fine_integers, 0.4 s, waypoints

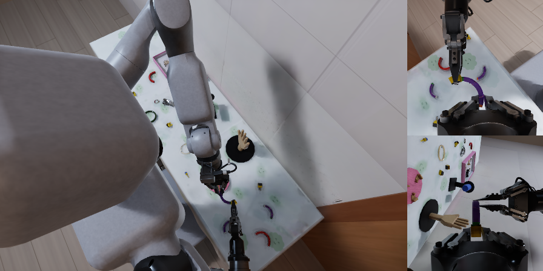R 244 -172 241, 55 82 -17, -10 26 96, 18. L 225 -118 230, -5 -46 -89, -82 52 -22, 9. Camera 107 -174 1105, 21 31 -93, 83 -56 0
24389,-17222,24128,3712,20356,16007,1835,22524,-11792,23005,12965,-25068,5736,920

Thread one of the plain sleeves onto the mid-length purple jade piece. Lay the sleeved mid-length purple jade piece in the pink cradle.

24403,-17219,24138,3705,20339,16011,0,22907,-12045,23144,12943,-25059,5756,0
